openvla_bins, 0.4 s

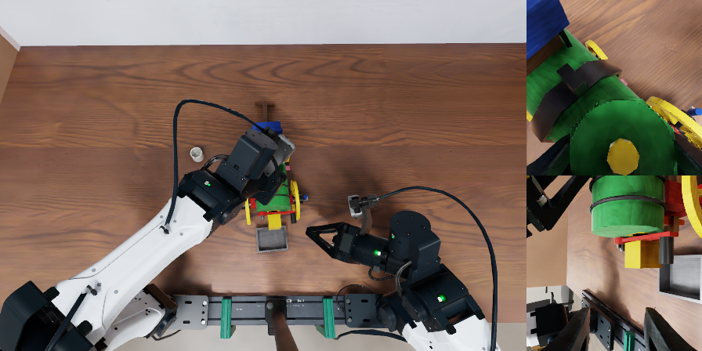R 105 115 617, -82 -20 53, 48 27 84, 30. L 15 -13 666, 39 -19 90, 77 61 -20, 52. Camera 794, 0 -34 -94

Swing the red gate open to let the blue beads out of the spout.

128 128 128 128 128 128 82 129 136 125 128 128 128 99
